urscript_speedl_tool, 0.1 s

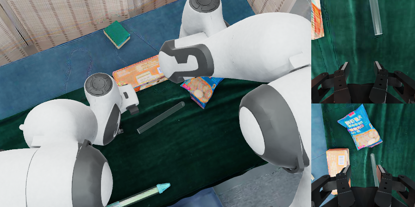R 104 1016 477, -1 100 -1, 39 0 -92, 50. L -136 1168 343, 2 100 0, 39 0 -92, 48. Camera 1252, 0 94 33, 100 0 0

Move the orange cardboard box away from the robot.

speedl(in_tool([0.014, -0.092, 0.115, -0.02, -0.03, -0.07]), a=5) # right
rq_move(105) # right
speedl(in_tool([0.026, -0.111, -0.001, 0.00, 0.00, 0.00]), a=5) # left
rq_move(111) # left
